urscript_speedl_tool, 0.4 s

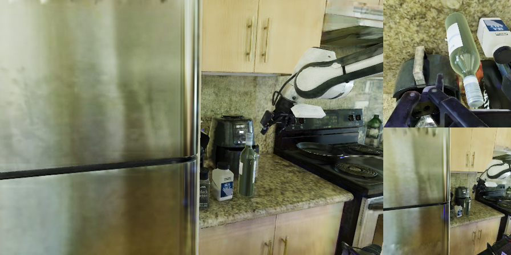R 326 188 776, -24 90 36, -92 -9 -39, 75. Camera 513, 0 21 98, 100 0 0

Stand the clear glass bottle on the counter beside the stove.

speedl(in_tool([-0.077, 0.031, 0.013, 0.05, -0.13, -0.16]), a=5)
rq_move(43)
